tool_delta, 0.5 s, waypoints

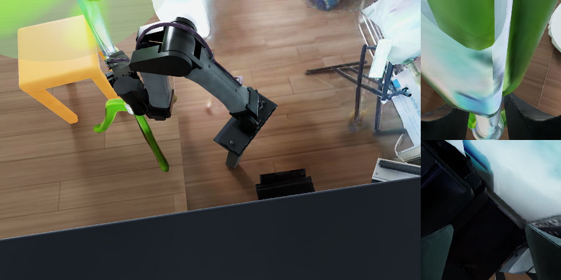R -5 379 -314, 67 53 -51, -61 0 -79, 87. L -306 668 474, -56 10 83, 83 6 55, 37. Camera 698, 0 94 34, 100 0 0

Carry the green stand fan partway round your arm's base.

R500500500 L466503500504499498463
